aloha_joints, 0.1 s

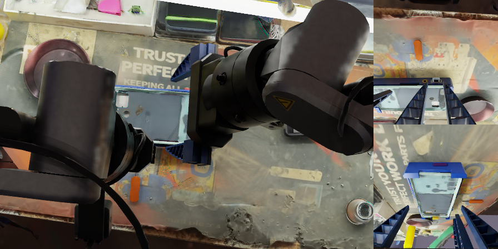R joints -87 -54 67 -99 75 -65 -120, 364 29 55, -4 50 -87, -100 -7 0, 97. L joints -93 60 -67 -126 -86 -88 -2, 304 105 45, 8 0 -100, -8 100 -1, 27. Camera 206 -12 789, 19 3 -98, 14 -99 0
[-1.623, 1.048, -1.166, -2.194, -1.509, -1.538, -0.043, 0.27, -1.527, -0.943, 1.177, -1.736, 1.304, -1.127, -2.100, 0.96]

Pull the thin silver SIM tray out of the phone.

[-1.608, 1.044, -1.183, -2.199, -1.533, -1.526, -0.045, 0.26, -1.513, -0.941, 1.182, -1.737, 1.316, -1.117, -2.105, 0.97]
